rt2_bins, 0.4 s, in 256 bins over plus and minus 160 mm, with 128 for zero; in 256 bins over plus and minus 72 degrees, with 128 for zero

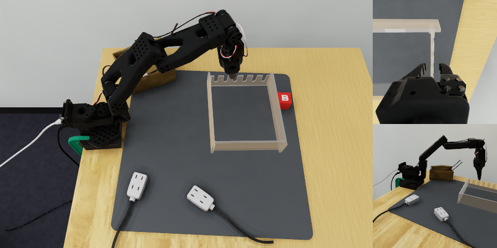R 282 101 66, 20 7 -98, 3 100 7, 19. Camera 151 -293 578, 3 45 -89, 100 -7 0

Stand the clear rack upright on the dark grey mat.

0 129 131 107 127 132 127 213
